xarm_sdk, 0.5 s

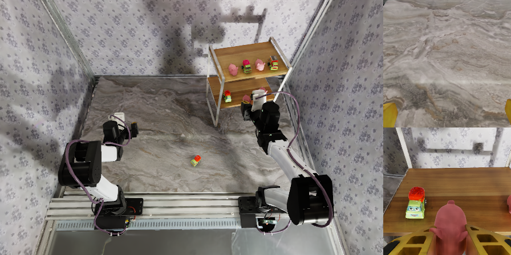R 389 -251 229, 94 19 -29, 20 -98 -1, 22. L 378 329 70, 87 5 -48, 5 -100 -1, 93. Camera -167 0 959, 51 -1 -86, -1 -100 0
right.set_servo_cartesian([389.3, -250.7, 229.0, -178.2, -73.3, 9.7])
right.set_gripper_position(197)
left.set_servo_cartesian([378.3, 328.5, 69.8, -178.6, -61.1, 1.7])
left.set_gripper_position(850)

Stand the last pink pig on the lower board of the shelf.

right.set_servo_cartesian([440.9, -244.0, 203.3, -178.9, -71.8, 11.5])
right.set_gripper_position(151)
left.set_servo_cartesian([378.4, 328.5, 70.0, -178.6, -61.1, 1.7])
